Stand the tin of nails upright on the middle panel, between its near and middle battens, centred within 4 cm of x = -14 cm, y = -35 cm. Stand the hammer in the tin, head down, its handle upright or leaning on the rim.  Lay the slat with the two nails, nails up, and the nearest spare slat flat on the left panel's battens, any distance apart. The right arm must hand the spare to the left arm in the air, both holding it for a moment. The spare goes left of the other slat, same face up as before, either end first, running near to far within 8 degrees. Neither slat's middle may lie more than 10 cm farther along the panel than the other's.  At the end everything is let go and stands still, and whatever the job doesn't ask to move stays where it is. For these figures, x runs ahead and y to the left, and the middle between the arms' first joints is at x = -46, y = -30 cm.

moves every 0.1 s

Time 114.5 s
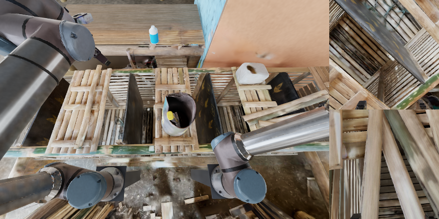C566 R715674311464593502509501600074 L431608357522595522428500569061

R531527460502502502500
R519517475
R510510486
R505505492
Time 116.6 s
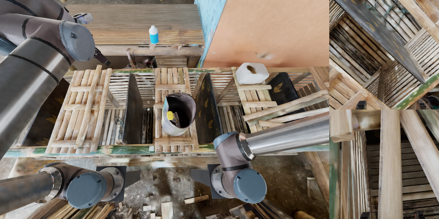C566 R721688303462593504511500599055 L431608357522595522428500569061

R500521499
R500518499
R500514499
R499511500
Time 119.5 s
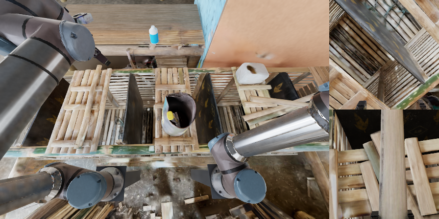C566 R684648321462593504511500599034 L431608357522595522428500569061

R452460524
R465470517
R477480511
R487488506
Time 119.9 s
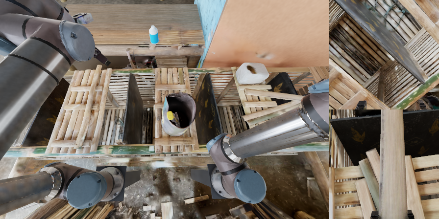C566 R675640326462593504511500599034 L431608357522595522428500569061

R493493503
R496496502
R498498501
hold
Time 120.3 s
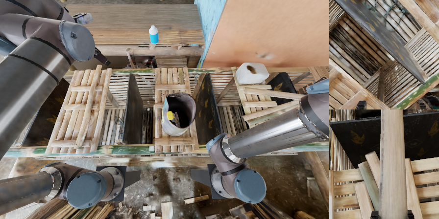C566 R673639327463593504511500599034 L431608357522595522428500569061

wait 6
R498500504
R487500517499499500490
R470499537499497499490
R447497560499495498490
R422495582499493498490
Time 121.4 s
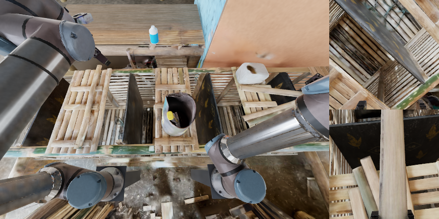C566 R667639334463593503509501600034 L431608357522595522428500569061

R394493598500491497490
R410494580500493498490
R388492585500492498490
R414493561500494498490
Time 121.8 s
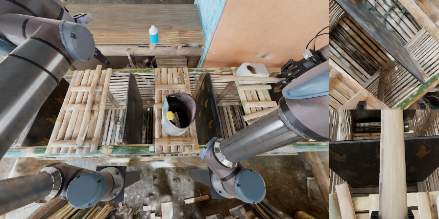C566 R644638355465594500502501600034 L431608357522595522428500569061

R386491568500492498490
R410493550501494499490
R376491557501492499490
R402492542501494499490
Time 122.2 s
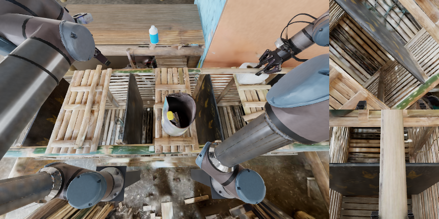C566 R619637369466594498497501600034 L431608357522595522428500569061

R366490546501492500490
R395492533501494500490
R360490532501492500490
R391491522501494500490
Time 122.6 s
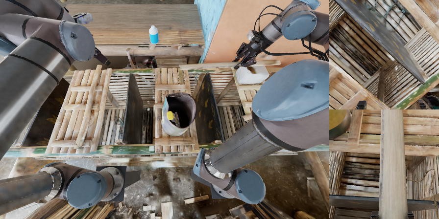C566 R591635378466594497491500600034 L431608357522595522428500569061

R359489517501492500490
R391491510500494500490
R362489503500492501490
R394491499500494501490
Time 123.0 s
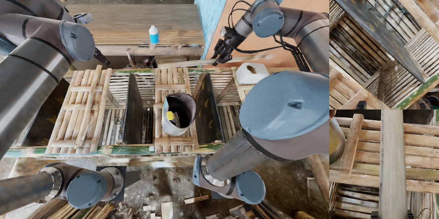C566 R561633381466594495485500599034 L431608357522595522428500569061

R369489490500492502490
R400492490500494501490
R381490481500493502490
R373489472500492502490
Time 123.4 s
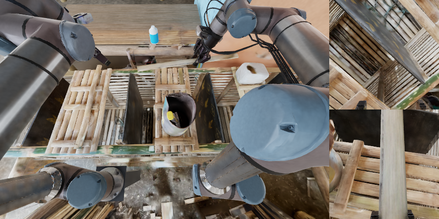C566 R534631378465594492479500598034 L431608357522595522428500569061

R397491475500494502490
R398490470500494502490
R411491470500495502490
R428492474500496501490
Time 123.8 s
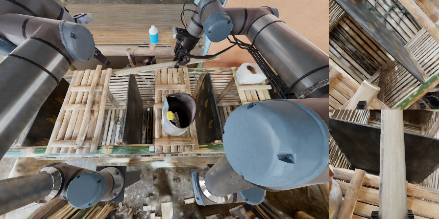C566 R509630371464593490474500597034 L431608357522595522428500569061

R450494481500497501490
R469495487
R483496493
R491497497
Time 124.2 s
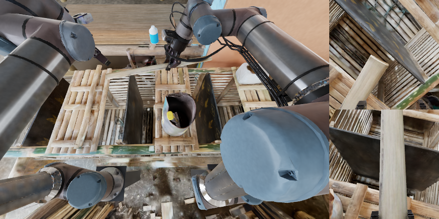C566 R500629367464593489472500596034 L431608357522595522428500569061

R495497498
R497497499
R499498500
R499498500
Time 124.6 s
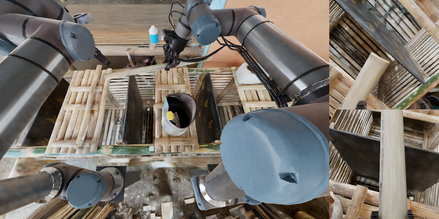C566 R499629367464593489472500596034 L431608357522595522428500569061

hold
hold
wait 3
L530506507502509497500
L596518518506530489500
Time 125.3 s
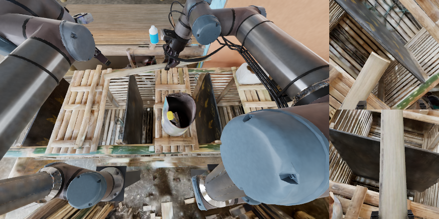C566 R499628367464593490472500596034 L431608357522595522428500570061

L661529518511550481500
L647526515510546483500
L613520507508536487500
L597516499507531488500
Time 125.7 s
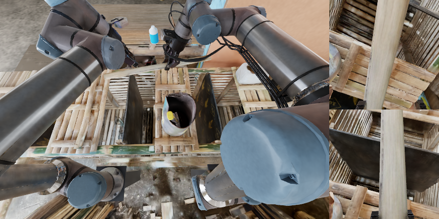C566 R499628367464593490472500596034 L463614362541589519456501590061

L564511497504521492500
L544508497503514495500
L526505498502508497500
L514503499501504499500
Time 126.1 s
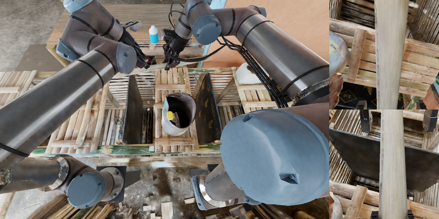C566 R499628367464593490472500596034 L477616362549586514472500596061

L507502499
L503502499
L502501499
L500501500
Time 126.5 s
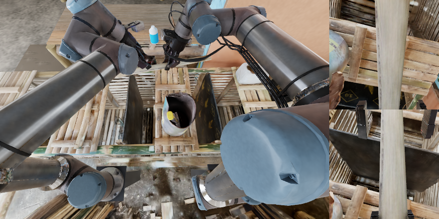C566 R499628367464593490472500596034 L479616361549586514473500596061

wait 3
L502504501
L504508501
L506512502
L508514502
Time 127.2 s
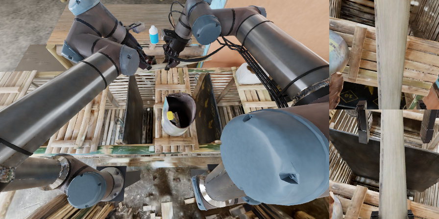C566 R499628367464593490472500596034 L480618362549586514473500596061

L508514502
L508513502
L507512501
L507511501
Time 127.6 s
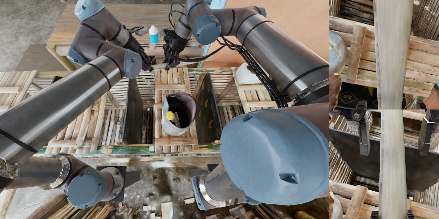C566 R499628367464593490472500596034 L482621362549586514473500596061

L506510501
L506509501
L505509501
L505508501
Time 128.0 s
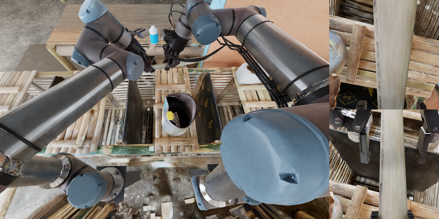C566 R499628367464593490472500596034 L483623362549586514473500596061

L504507501
L504506501
L503505501
L503504501
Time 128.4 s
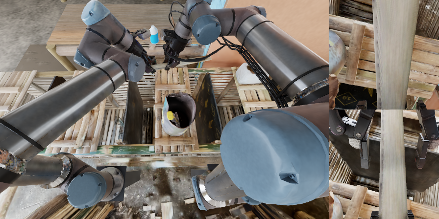C566 R499628367464593490472500596034 L484625363549586514473500596061

L502504501
L502504500
L502504500
L502504500
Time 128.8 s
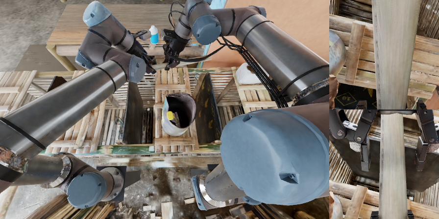C566 R499628367464593490472500596034 L484626363549586514473500596061

L502504501
L502504501
L502503501
L502503500
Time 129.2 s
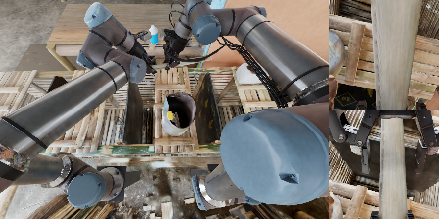C566 R499628367464593490472500596034 L485627363549586514473500596061

L502503500
L502503500500499500460
L502502500500499500460
L501501500500499500460
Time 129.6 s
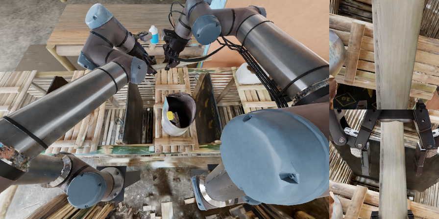C566 R499628367464593490472500596034 L485628363549586514473500596052

L501501500
L501500500500500500460
L500500500500500500466
L500499500500500500466
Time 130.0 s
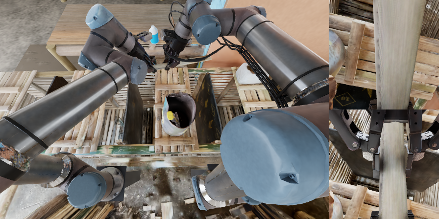C566 R499628367464593490472500596034 L485628363549586514472500596034

L500498500500500500466
hold
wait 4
R500500500500500500537
R501499500500500500537
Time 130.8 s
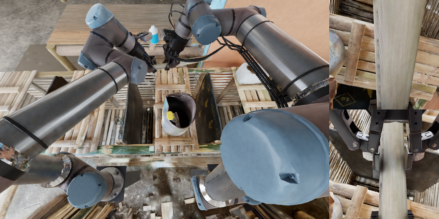C566 R499628367464593490472500596034 L485628363549586514472500596034

R501499500500500500537
R501500500500500500537
R511490503500500500534
R520481506500500500518
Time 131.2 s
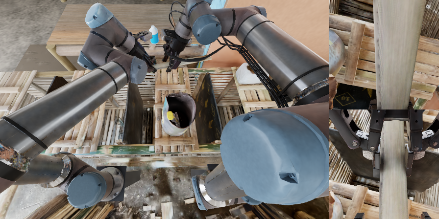C566 R499628367464593489472500596069 L485627363549586514472500596034

R536465510
R549452514
R560443516
R566438518
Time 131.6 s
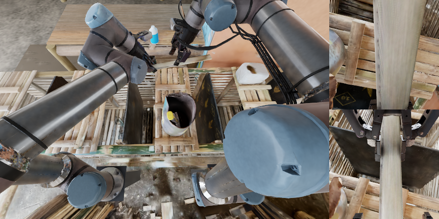C566 R510618370464593489472500596070 L485627363549586514472500596034

R552451513
R545457511
R539463510
R528474507
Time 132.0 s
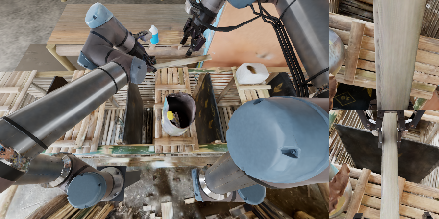C566 R521607373464593489472500596070 L485627363549586514472500596034

R519483505
R511491503
R505496502
R503498501
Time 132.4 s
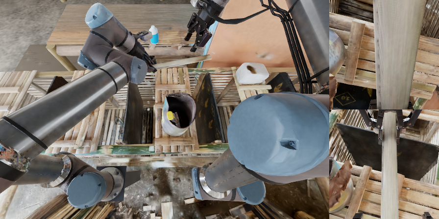C566 R525603374464593489472500596070 L485627363549586514472500596034

hold
hold
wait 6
L494503503500498500490
L476512511500494500490
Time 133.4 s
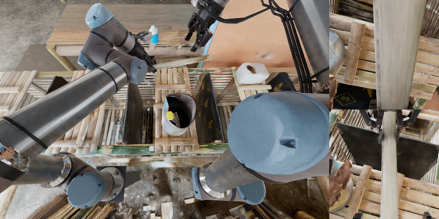C566 R525603375464593489472500596070 L485628363549586514472500596034

L447524521500486500490
L412539530500477500490
L375553534500469499490
L393545527500473499490
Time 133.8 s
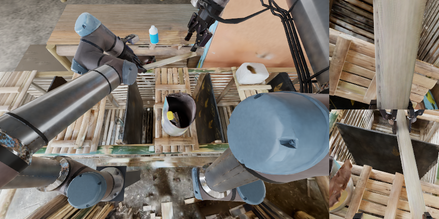C566 R525603375464593489472500596070 L471634368547586520460500592034

L367553521500468499490
L400539512500476500490
L371550504500469500490
L401538499500476500490
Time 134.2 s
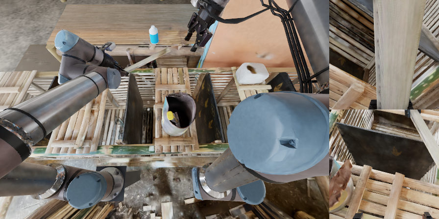C566 R525603375464593489472500596070 L439647373540586532437500578034

L369549488500467500490
L399537487500475500490
L370547471501467499490
L400536475501474499490
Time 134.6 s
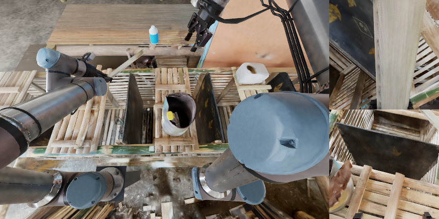C566 R525603374464593489472500596070 L411657370531586541420500560034

L376544456501467499490
L406533463500475500490
L388540445500469500490
L380542428501465500490
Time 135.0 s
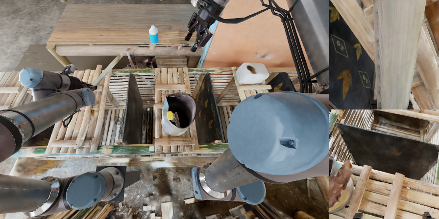C566 R525603374464593489472500596070 L385667360521586547408501539034

L403534439501471500490
L403535427501469499490
L413531425501470499490
L423528426501472499490
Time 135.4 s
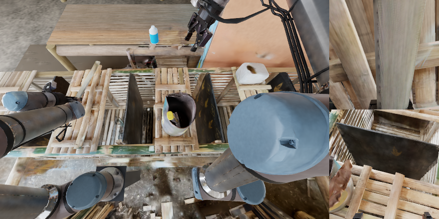C566 R525603374464593489472500596070 L361676342508585552401501514034

L440522438501478500490
L461515457500485500490
L477508474500491500490
L488504486500495500490
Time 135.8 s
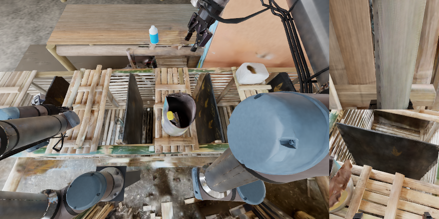C566 R525603374464593489472500596070 L350680330501585553400501500034

L494502493
L497500497
hold
hold
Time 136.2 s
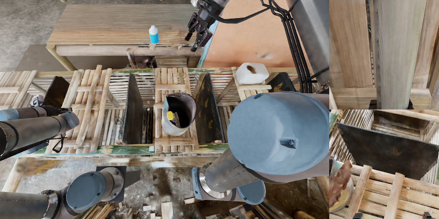C566 R525603374464593489472500596070 L348680329500585553400501498034

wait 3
L500506501
L500512501
L501518500
L501520500
L501520500
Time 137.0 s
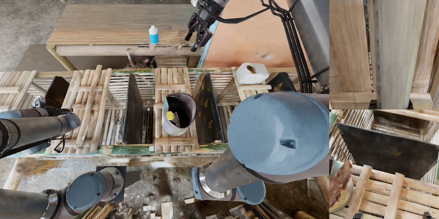C566 R525603374464593489472500596070 L348683329499585553400501498034

L501518500
L501515500
L501512500
L501508500500500500528
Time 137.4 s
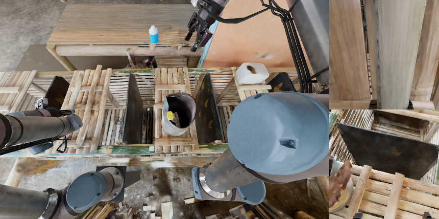C566 R525603375464593489472500596070 L348687329499585553400501498034

L501505500500500500528
L501503500500500500528
L501502500500500500528
L501491497500501500519
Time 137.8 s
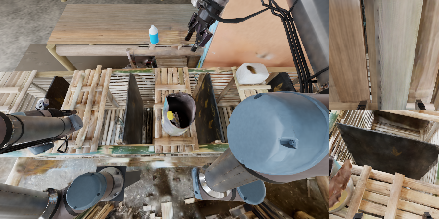C566 R525603375464593489472500596070 L348688329499585553400501498060

L501480495
L501460490
L500444486
L500431483
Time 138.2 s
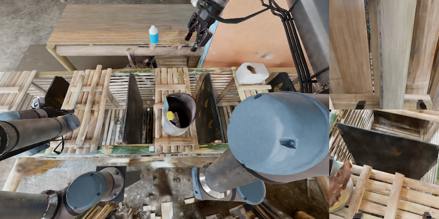C566 R525603375464593489472500596070 L349682328500585553400501498061

L500424481
L500430482
L500438484
L500456489
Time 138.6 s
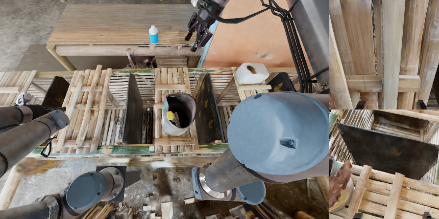C566 R525603375464593489472500596070 L349664323500585553400501498061

L500471493
L500483496
L500491498
L500495499
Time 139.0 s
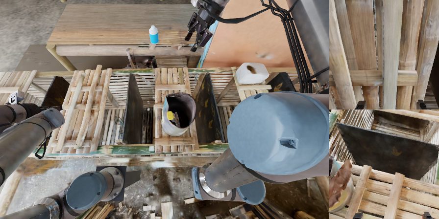C566 R525603375464593489472500596070 L349659322500585553400501498061

L500497500
L500498500
hold
hold
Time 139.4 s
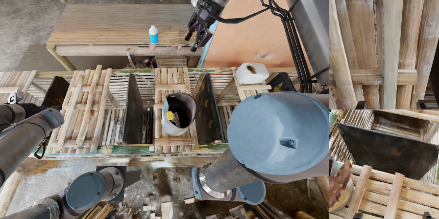C566 R525603375464593489472500596070 L349658322500585553400501498061

hold
hold
hold
hold
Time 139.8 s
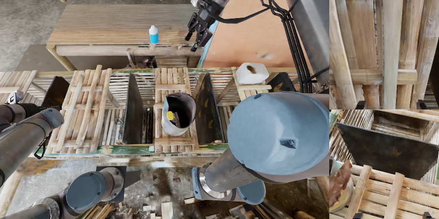C566 R525603375464593489472500596070 L349658322500585553400501498061

hold
hold
hold
hold
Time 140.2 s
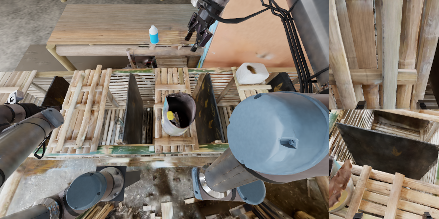C566 R525603375464593489472500596070 L349658322500585553400501498061

hold
hold
hold
hold
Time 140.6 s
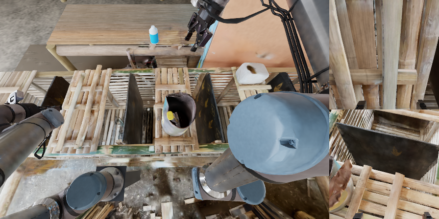C566 R525603375464593489472500596070 L349658322500585553400501498061

done
